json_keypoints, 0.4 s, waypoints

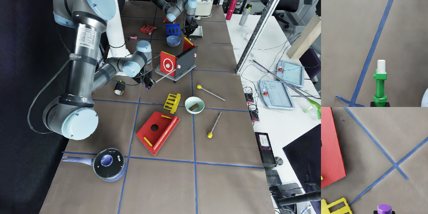R 277 -383 178, 3 2 -100, -75 67 0, 19. L 562 354 73, 1 -1 -100, -94 -34 -1, 15. Camera 404 -1125 1024, -3 57 -82, 100 7 1
{"right": {"points": [274.2, -385.9, 298.0, 292.0, -396.1, 178.1, 262.9, -370.1, 177.9]}, "left": {"points": [561.0, 354.8, 193.0, 545.7, 348.1, 73.0, 578.3, 359.9, 73.2]}}

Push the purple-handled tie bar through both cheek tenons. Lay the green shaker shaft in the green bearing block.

{"right": {"points": [275.5, -386.7, 297.5, 288.4, -389.3, 177.8, 273.0, -376.2, 177.6]}, "left": {"points": [561.2, 355.9, 193.3, 552.7, 350.5, 73.3, 571.6, 357.4, 73.3]}}
